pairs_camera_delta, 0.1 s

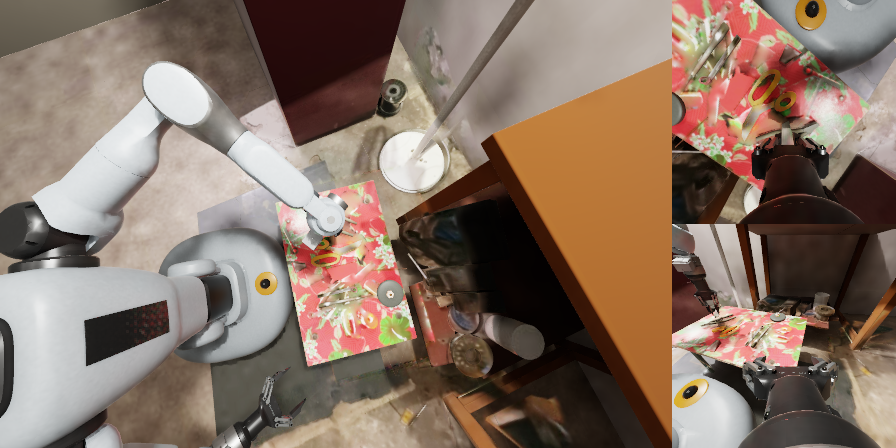R -119 501 685, 70 -31 64, 50 86 -13, 102. L -19 12 828, 2 9 100, -79 -61 7, 26. Camera 888, 0 -15 -99

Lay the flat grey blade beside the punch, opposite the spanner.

L: position x=-2 y=+1 z=+0 rotation rx=-0.1 ry=-0.3 rz=+0.3 grip=-26
